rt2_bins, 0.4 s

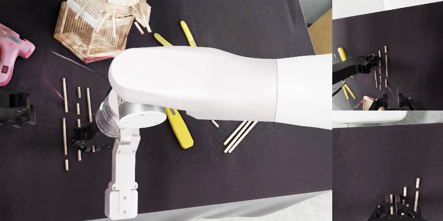R 362 55 11, 1 7 -100, 0 100 7, 11. L 386 176 89, 0 -57 -82, 0 82 -57, 18. Camera 159 184 709, 34 -35 -87, -13 -94 32

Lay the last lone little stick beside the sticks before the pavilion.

0 131 107 146 127 128 141 216 128 128 128 128 128 128 189
